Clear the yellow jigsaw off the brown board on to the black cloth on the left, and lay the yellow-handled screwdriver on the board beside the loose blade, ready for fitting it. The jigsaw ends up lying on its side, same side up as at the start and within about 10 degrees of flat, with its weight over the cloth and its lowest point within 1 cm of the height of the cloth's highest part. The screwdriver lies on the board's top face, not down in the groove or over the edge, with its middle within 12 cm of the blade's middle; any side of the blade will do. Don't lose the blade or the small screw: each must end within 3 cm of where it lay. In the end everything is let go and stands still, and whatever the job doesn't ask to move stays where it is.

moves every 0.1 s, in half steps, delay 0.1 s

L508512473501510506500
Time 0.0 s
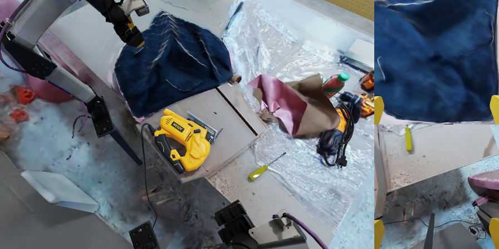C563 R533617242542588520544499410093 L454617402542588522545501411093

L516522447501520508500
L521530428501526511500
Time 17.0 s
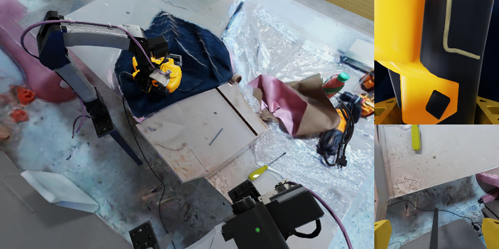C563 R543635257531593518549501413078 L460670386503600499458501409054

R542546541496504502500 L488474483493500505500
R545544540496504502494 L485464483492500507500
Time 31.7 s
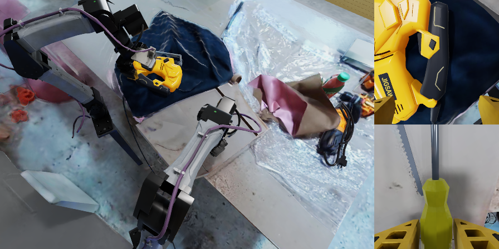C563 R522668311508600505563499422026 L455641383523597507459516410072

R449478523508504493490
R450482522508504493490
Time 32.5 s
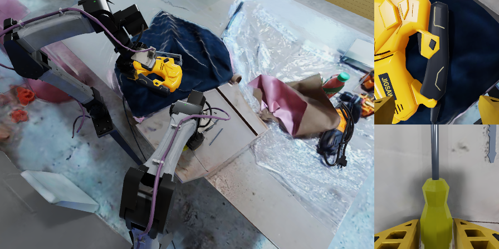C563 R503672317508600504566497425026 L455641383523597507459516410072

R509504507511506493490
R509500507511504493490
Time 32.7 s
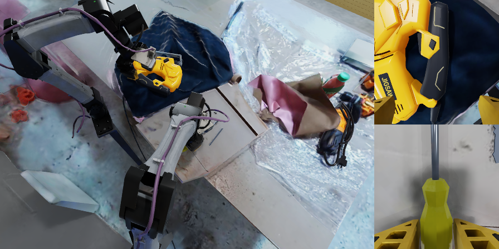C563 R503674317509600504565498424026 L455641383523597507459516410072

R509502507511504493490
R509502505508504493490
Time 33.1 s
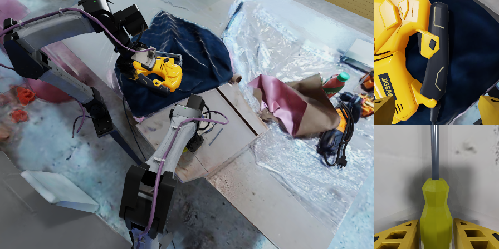C563 R503676317509599505565498424026 L455641383523597507459516410072

R508498503507504495490
R508498503507504495490
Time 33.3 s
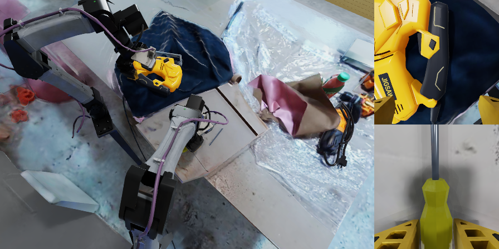C563 R503676317510599506565498424026 L455641383523597507459516410072

R508498503507504495490
R508498503507504495490
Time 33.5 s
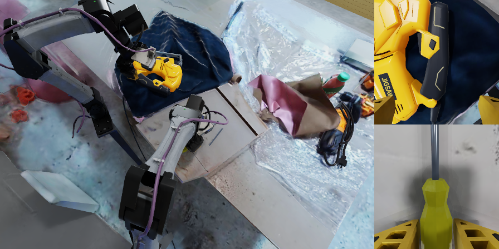C563 R503676317510599506565498424026 L455641383523597507459516410072

R508498503507504495490
R508498503505504497490
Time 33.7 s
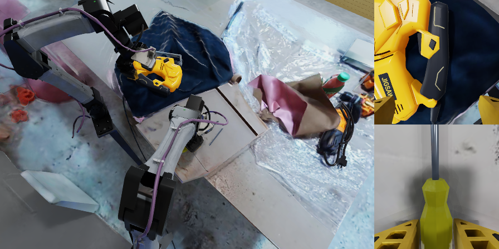C563 R503676317510599507564499424026 L455641383523597507459516410072

R508498503
R508498503
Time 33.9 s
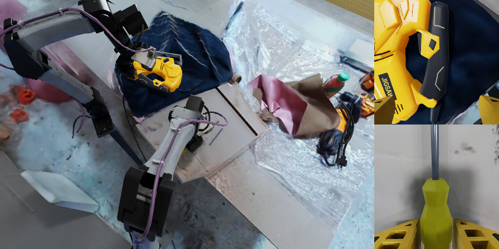C563 R503676317510599507564499423026 L455641383523597507459516410072

R508498503
R506498502
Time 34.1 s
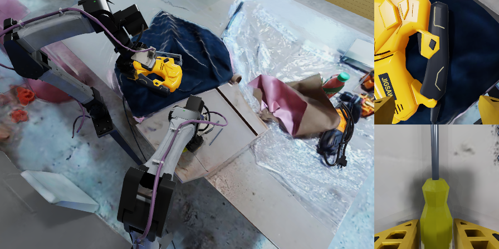C563 R503676318511599508564499423026 L455641383523597507459516410072

R501498498500500500516
R497498495499500502516
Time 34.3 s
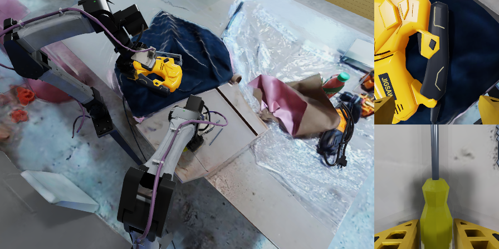C563 R504676318512599509563499423028 L455641383523597507459516410072

R495494493499500502516
R495492493497500500505
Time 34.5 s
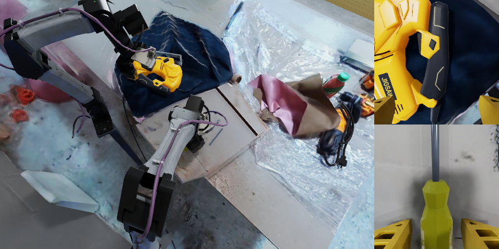C563 R504676319513599509563499423041 L455641383523597507459516410072

R495470493
R495448493
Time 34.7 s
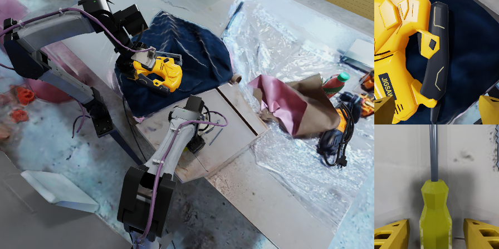C563 R504676318513599509563499422045 L455641383523597507459516410072

R504420475499498502508
R513400454498498503508
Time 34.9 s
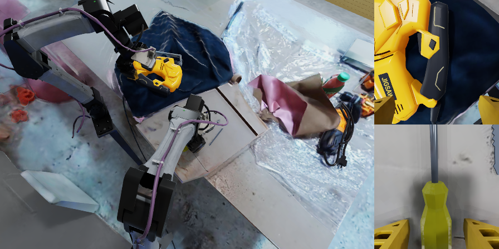C563 R505674319514599510563499422047 L455641383523597507459516410072

R521392422495498503511
R530390404493498505507
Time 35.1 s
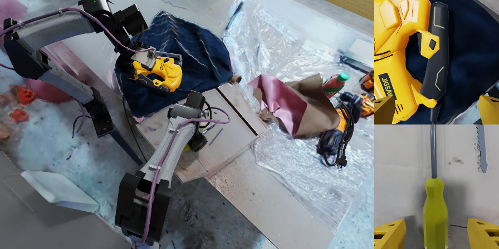C563 R506668318515598512563500422054 L455641383523597507459516410072

R527398401492496507508
R517408407489492507500
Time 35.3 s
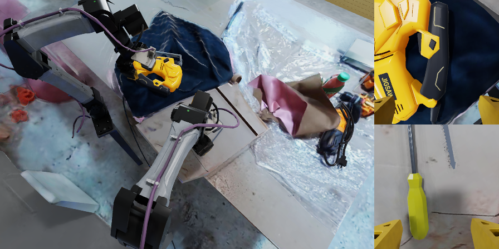C563 R509661313516598513561500421059 L455641383523597507459516410072

R504426427490490510500
R493442441490490510500
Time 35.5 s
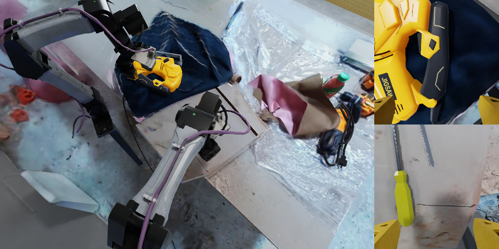C563 R513654308517598513560500420064 L455641383523597507459516410072

R485462458491492511500
R481476470491492511500
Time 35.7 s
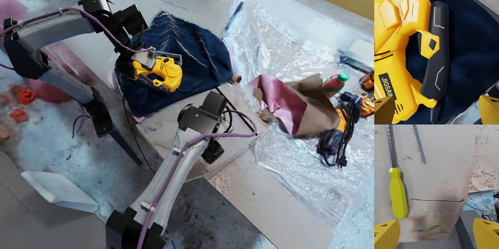C563 R515650304517598512561499421064 L455641383523597507459516410072

R481482475494492511500
R484482482497494510500
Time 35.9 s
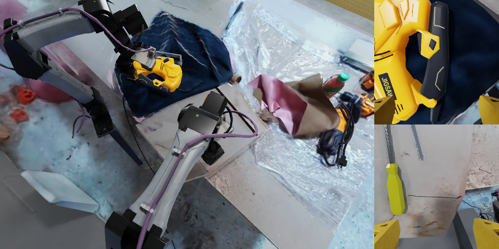C563 R514649303516598510562498421064 L455641383523597507459516410072

R485482483497494510500
R485482483497496510500
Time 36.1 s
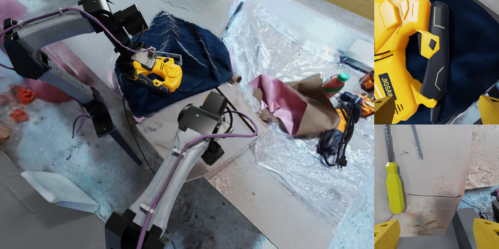C563 R514649302516598510562498422064 L455641383523597507459516410072

R487486484497496508500
R487494487498498506500
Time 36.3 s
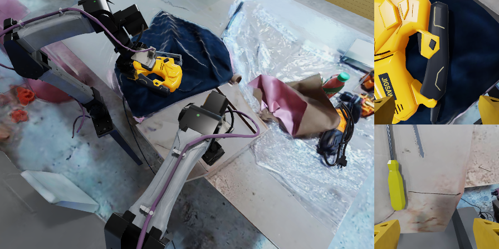C563 R514647302514598510563499422064 L455641383523597507459516410072

R490498490
R495498496
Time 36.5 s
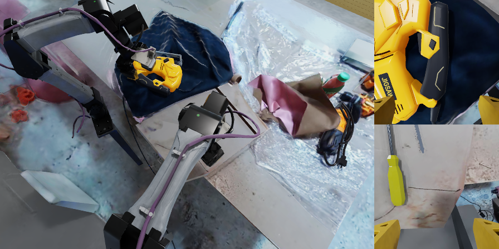C563 R513647301513599510563499423064 L455641383523597507459516410072

hold
hold
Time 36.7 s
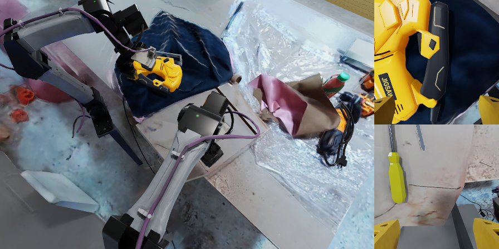C563 R512646300512599510564500423064 L455641383523597507459516410072

hold
hold
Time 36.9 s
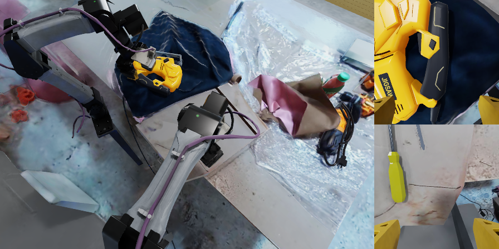C563 R512646300512599509564500423064 L455641383523597507459516410072

hold
hold
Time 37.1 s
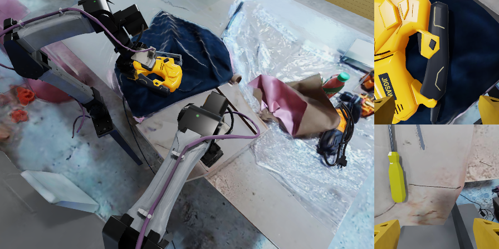C563 R512646300512599509564500423064 L455641383523597507459516410072

hold
hold
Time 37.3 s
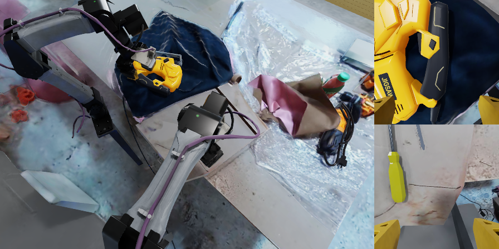C563 R512646300512599509564500423064 L455641383523597507459516410072

hold
hold
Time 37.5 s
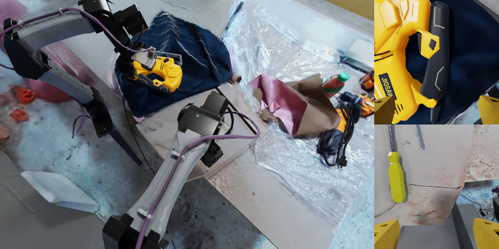C563 R512646300512599509564500423064 L455641383523597507459516410072

hold
hold
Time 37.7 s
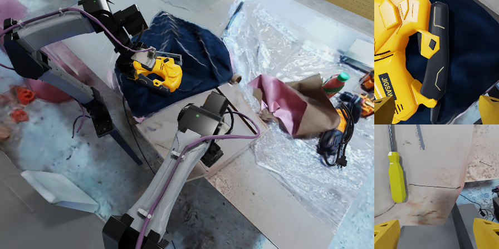C563 R512646300512599509564500423064 L455641383523597507459516410072

hold
hold
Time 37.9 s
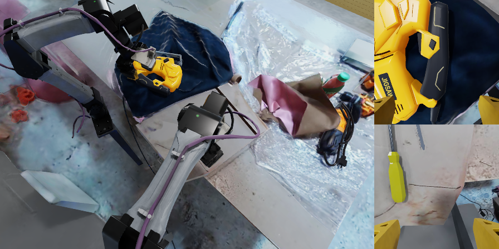C563 R512646300512599509564500423064 L455641383523597507459516410072

done
